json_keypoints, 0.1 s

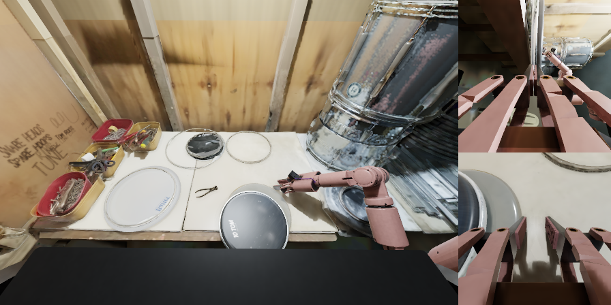R 449 -228 18, 41 47 -78, 76 -65 0, 32. L 167 0 5, 67 -74 0, 1 0 100, 1. Base. Camera 59 1 643, 69 0 -73, 1 -100 0
{"right": {"points": [400.3, -284.3, 111.5, 429.3, -210.8, 17.5, 468.6, -244.5, 17.6]}, "left": {"points": [86.0, 89.2, 5.6, 166.8, 0.5, 15.8, 166.7, 0.4, -5.2]}, "base": [0.0, 0.0, 0.000]}

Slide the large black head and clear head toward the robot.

{"right": {"points": [386.7, -275.9, 111.5, 416.4, -202.7, 17.6, 455.1, -235.8, 17.8]}, "left": {"points": [85.3, 89.2, 5.2, 166.1, 0.4, 15.2, 165.9, 0.3, -5.8]}}
